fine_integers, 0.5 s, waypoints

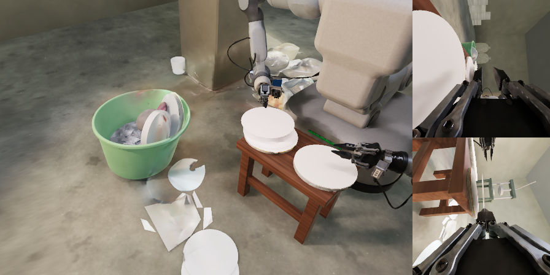R 189 -222 42, 73 68 1, 1 -3 100, 2. L 281 125 100, 49 -87 1, 0 1 100, 24. Camera 1022 328 698, -51 -56 -65, -74 67 0
18874,-22184,4157,7834,17223,17597,159,28130,12535,10031,15264,4029,4032,2450

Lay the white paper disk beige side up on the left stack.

24079,-17144,12388,13363,16559,22292,0,28114,12523,10027,15272,4008,4038,2433
